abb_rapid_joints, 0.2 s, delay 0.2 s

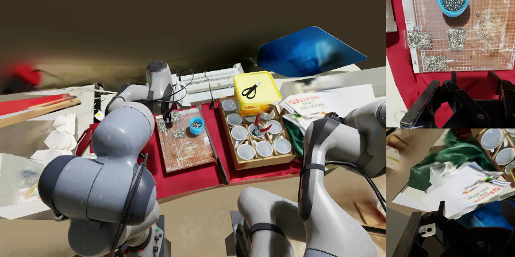R joints -28 -65 -15 -155 -17 122 5, 244 -508 419, 40 -32 -86, 62 79 -1, 88. L joints 24 -13 -40 -138 -10 127 -109, 447 112 212, 0 0 -100, -99 -17 0, 55. Camera -123 16 1096, 51 -2 -86, -6 -100 -1
T_ROB_R: MoveAbsJ [-27.7,-65.1,-15.4,-155.4,-17.0,122.1,5.1], vmax, fine, tool0;
T_ROB_R: g_MoveTo 88.0;
T_ROB_L: MoveAbsJ [24.2,-12.8,-40.4,-137.5,-9.8,127.0,-109.4], vmax, fine, tool0;
T_ROB_L: g_MoveTo 55.5;

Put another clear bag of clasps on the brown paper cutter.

Stop;
